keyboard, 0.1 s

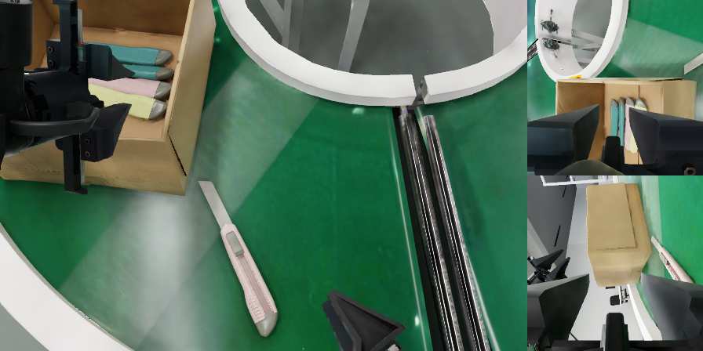R 81 583 73, -59 6 81, -2 100 -9, 52. L -144 444 269, 31 74 59, -8 64 -76, 29. Camera 698, 0 93 37, 100 0 0

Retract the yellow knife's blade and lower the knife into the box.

L> d5 r2 s13 k1
